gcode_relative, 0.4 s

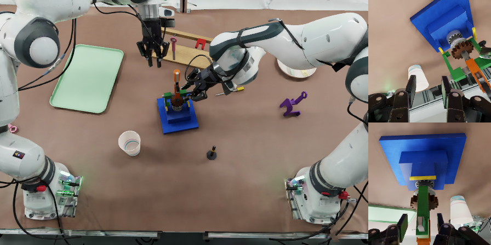R 323 -6 172, -15 71 -69, -98 -21 -1, 46. L 425 119 226, -61 -6 -79, -27 -92 27, 34. Camera -262 6 1100, 44 -1 -90, 1 -100 2

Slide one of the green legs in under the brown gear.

T1 G91 G1 X0.0 Y0.0 Z0.0 A0.0 B0.0 C0.0 S46.0
T2 G91 G1 X-43.9 Y7.0 Z2.3 A-12.7 B-22.5 C-15.5 S50.8
